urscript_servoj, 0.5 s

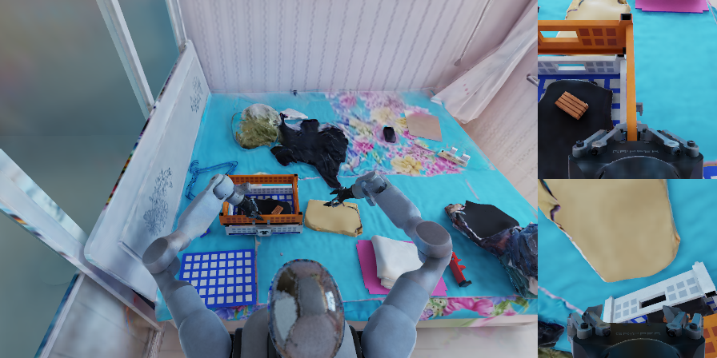R joints 36 47 -84 54 -112 18 51, 701 -249 168, 35 54 -76, -84 55 0, 82. L joints -17 -53 41 -67 -20 26 77, 587 87 176, 0 -55 -83, -100 1 0, 12. Camera -120 66 1236, 67 -1 -74, -2 -100 0
servoj([0.6302, 0.8124, -1.4737, 0.9418, -1.9521, 0.3176, 0.8878]) # right
rq_move(52) # right
servoj([-0.2959, -0.9290, 0.7202, -1.1746, -0.3576, 0.4493, 1.3484]) # left
rq_move(226) # left

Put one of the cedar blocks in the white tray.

rq_move(49) # right
servoj([-0.3220, -0.9747, 0.7730, -1.1102, -0.3874, 0.4223, 1.3243]) # left
rq_move(255) # left
